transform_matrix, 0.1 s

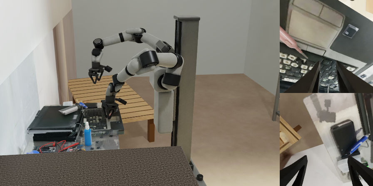R 428 -294 177, 0 0 -100, 42 91 0, 67. L 376 65 66, 15 7 -99, -45 89 0, 27. Base. Camera 455 1825 855, -14 -93 -34, -99 15 0
right matrix: -0.909 0.416 -0.001 0.428 0.416 0.909 -0.002 -0.294 0.000 -0.002 -1.000 0.177; gripper: 0.067
left matrix: -0.880 -0.450 0.151 0.376 -0.443 0.893 0.075 0.065 -0.168 -0.001 -0.986 0.066; gripper: 0.027
base: 0.000 0.000 0.000

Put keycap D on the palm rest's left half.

right matrix: -0.909 0.417 0.000 0.428 0.417 0.909 -0.001 -0.294 -0.001 -0.001 -1.000 0.177; gripper: 0.068
left matrix: -0.925 -0.323 0.198 0.387 -0.317 0.946 0.062 0.088 -0.207 -0.005 -0.978 0.068; gripper: 0.028
base: 0.000 0.000 0.001
